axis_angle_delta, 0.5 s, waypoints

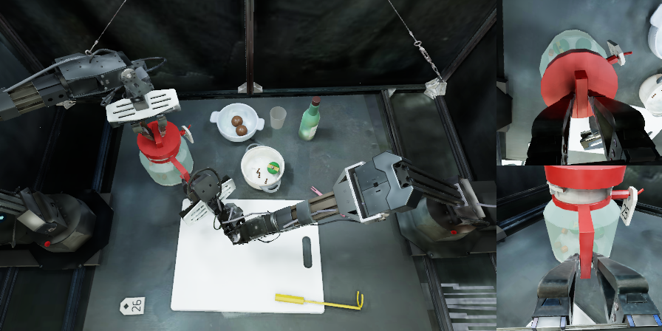R 106 167 67, 74 64 -21, 66 -75 0, 14. L 183 228 168, 1 -1 -100, 28 -96 1, 14. Camera -223 11 811, 44 0 -90, -3 -100 -1

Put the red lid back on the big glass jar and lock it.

right gripper: 0.0
left position: -0.2 0.3 -0.6; rotation: 0.81 0.59 0.04 0.6; gripper: 0.0
